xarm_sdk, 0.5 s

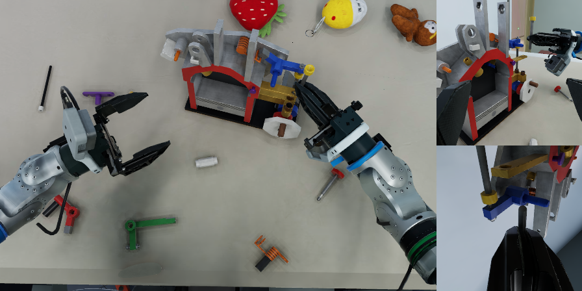R 356 -166 189, 77 62 12, -63 77 3, 5. L 306 55 180, 45 -89 10, -89 -45 1, 81. Camera 80 -42 663, 36 0 -93, 0 -100 0
right.set_servo_cartesian([355.6, -165.8, 188.9, 12.5, 83.0, 51.6])
right.set_gripper_position(54)
left.set_servo_cartesian([306.1, 54.7, 179.7, 3.4, -84.2, 113.2])
left.set_gripper_position(844)

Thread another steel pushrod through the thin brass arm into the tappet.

right.set_servo_cartesian([372.1, -165.4, 180.9, -1.6, 83.5, 36.9])
right.set_gripper_position(0)
left.set_servo_cartesian([306.4, 54.9, 179.5, 3.3, -84.3, 113.4])
left.set_gripper_position(845)
